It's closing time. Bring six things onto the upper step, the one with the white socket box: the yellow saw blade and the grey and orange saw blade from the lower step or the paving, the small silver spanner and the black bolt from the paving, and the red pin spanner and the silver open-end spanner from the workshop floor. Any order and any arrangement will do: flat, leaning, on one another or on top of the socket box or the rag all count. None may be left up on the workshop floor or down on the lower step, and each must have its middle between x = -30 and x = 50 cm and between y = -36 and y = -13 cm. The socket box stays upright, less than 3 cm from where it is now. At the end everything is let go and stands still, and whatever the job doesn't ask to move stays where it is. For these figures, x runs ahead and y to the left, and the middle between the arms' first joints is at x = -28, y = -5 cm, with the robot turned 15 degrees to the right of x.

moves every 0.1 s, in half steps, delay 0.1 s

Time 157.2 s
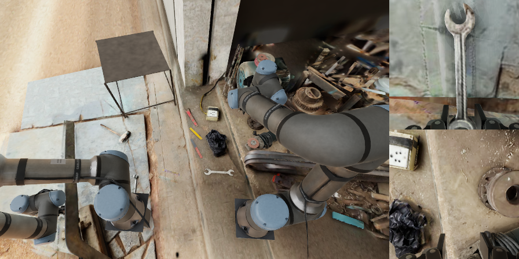C560 R578723404500600500600500507045 L318813288502600500597498524034

hold
hold
hold
hold
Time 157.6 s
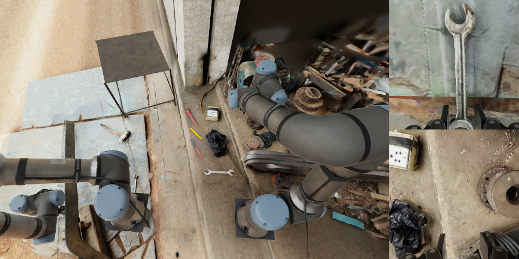C560 R578723404500600500600500507045 L317813288502600500597498524034

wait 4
L492496499
L485488496
L479482494
L473474493
L473470493
L475466495
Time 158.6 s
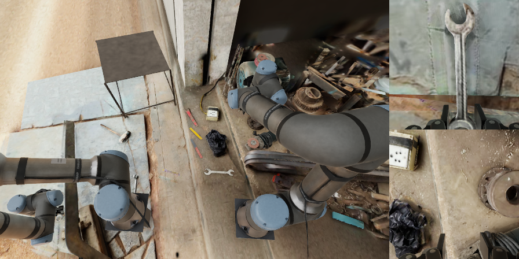C560 R578723404500600500600500507045 L315811288502600500597498524034

L479462496
L486460498
L490458499
L494456499
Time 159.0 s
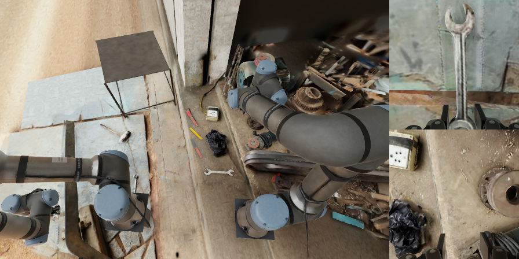C560 R578723404500600500600500507045 L313806287502600500597498524034

L498456500
L498456500
L500458500
L500460500
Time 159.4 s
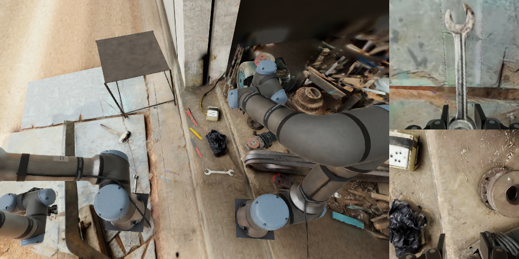C560 R578723404500600500600500507045 L313801287502600500597498524034

L500470500
L500480500
L500488500
L500494500
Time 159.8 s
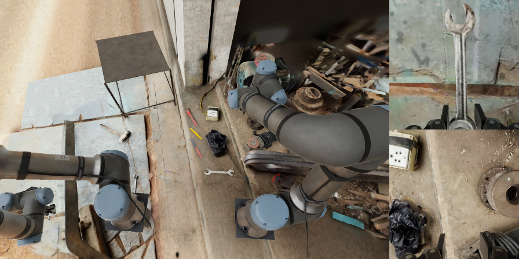C560 R578723404500600500600500507045 L313798287502600500597498524034

hold
hold
hold
hold
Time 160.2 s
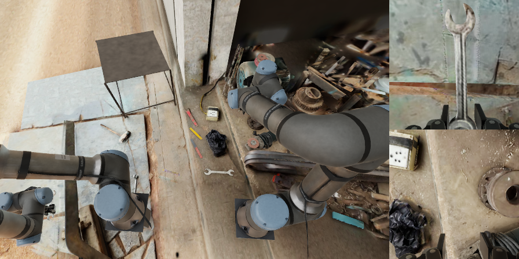C560 R578723404500600500600500507045 L313797287502600500597498524034

hold
L498492514500504500490
L495462555500514500490
L494418616500532500490
L505366687500550500490
L506380666500544500490
L534346713500558500490
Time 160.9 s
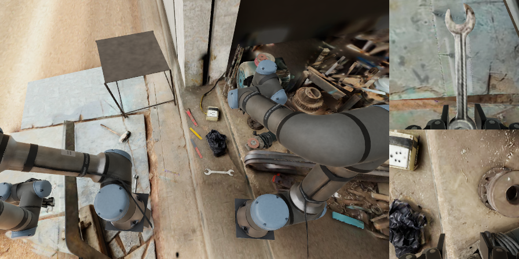C560 R578723404500600500600500507045 L312787302502600500599498511034

L534382663500544500490
L570346709500558500490
L560380660500544500490
L603344703500558502490
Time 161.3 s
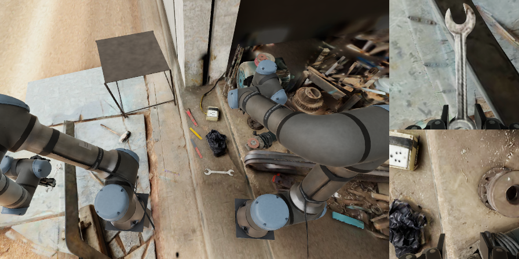C560 R578723404500600500600500507045 L317770325502600500599498489034

L587380654500544502490
L631348683500556500490
L608384638500544500490
L648362653500552500490
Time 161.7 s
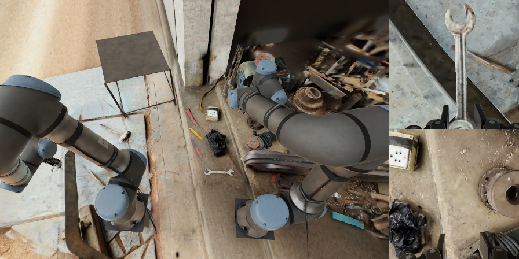C560 R578723404500600500600500507045 L329754346501600499595499469034

L674356650500556500490
L643384615500546500490
L645392601500544500490
L618416572500534500490
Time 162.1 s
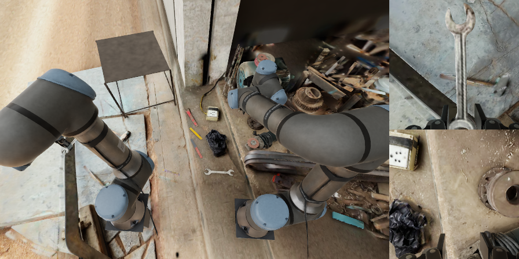C560 R578723404500600500600500507045 L347738362501600499587499450034

L584442548500524500490
L554464528500514500490
L530480514500508500490
L515492506
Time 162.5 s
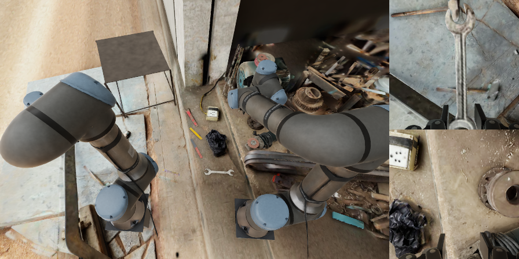C560 R578723404500600500600500507045 L356732368501600499581499442034

L508496503
L504498501
hold
hold
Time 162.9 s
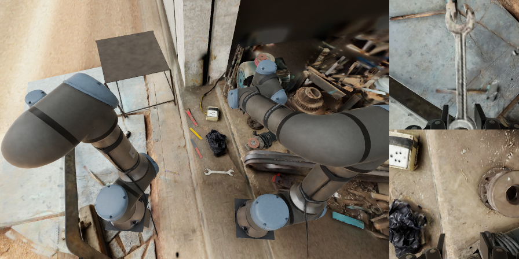C560 R578723404500600500600500507045 L357731368501600499581499441034

hold
L504502503
L518506514500506500490
L540514533500514500490
L571522554500524500490
L606532576500536500490
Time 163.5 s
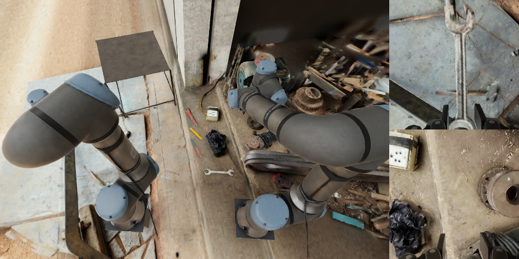C560 R578723404500600500600500507045 L360732371501600499579499438034

L642542591500546500490
L678550601500558500490
L714558603500566500490
L748564599500574500490
